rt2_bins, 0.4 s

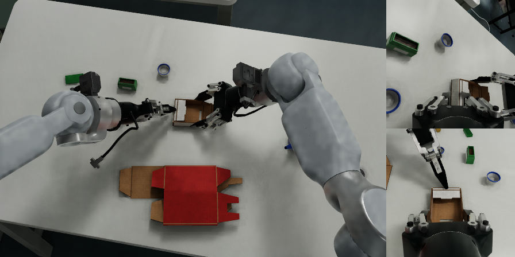R 636 -15 10, 0 67 -74, 100 1 0, 61. L 633 43 25, 39 -63 -67, 1 -73 69, 22. Camera 104 -50 1204, 38 3 -92, 7 -100 0

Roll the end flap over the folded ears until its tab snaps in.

0 128 128 128 128 128 128 102 128 124 128 178 128 129 191
